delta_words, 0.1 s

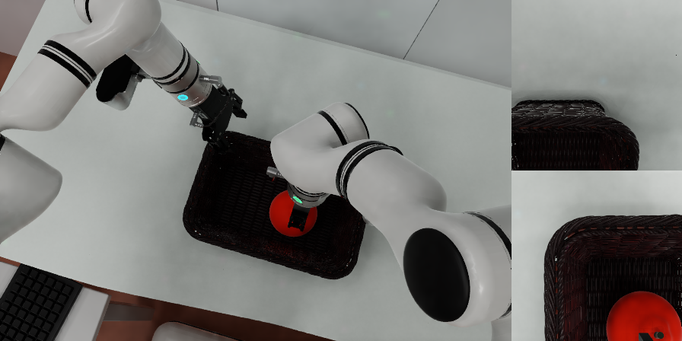R 72 791 172, 1 100 1, -29 1 -96, 29. L -37 770 299, 36 93 -7, 28 -3 96, 55. Camera 914, 0 96 29, 100 0 0

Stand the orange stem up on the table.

R right 4 down 11 ccw 1 tipright 1 open 1 L right 0 tipaway 0 open 1
